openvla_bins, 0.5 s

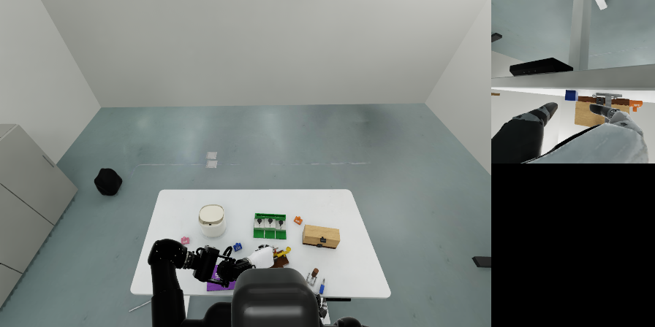R 318 576 1013, 53 -18 83, -82 -34 45, 38, tips -25 130 203, -32 183 214, -39 127 163, -60 130 156, -81 134 150. L 69 430 1042, -7 42 90, 99 -9 12, 32, tips 28 113 189, 30 180 200, 37 127 148, 58 132 141, 79 136 135. Camera 1126, -3 -68 -73

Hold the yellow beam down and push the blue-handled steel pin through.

140 125 145 127 124 125 89 128 128 128 128 128 128 128 128 128 128 128 128 128 128 128 128 128 128 128 128 128 103 128 128 128 128 129 128 128 128 128 128 128 128 128 128 128
